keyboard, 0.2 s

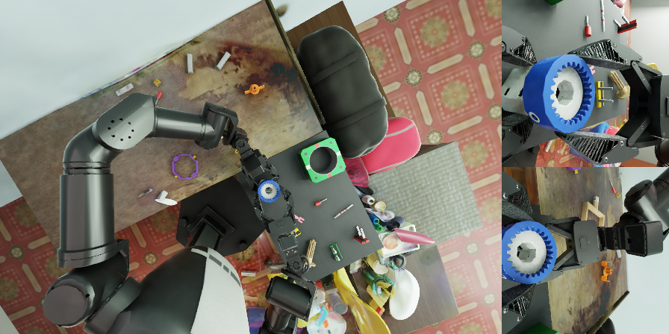R 63 727 -158, -29 50 82, 94 0 33, 78. L 69 794 -164, 44 49 -75, -86 1 -50, 57. Camera 819, 0 99 -11, 100 0 0

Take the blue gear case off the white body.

R> q6 x41 L> x41
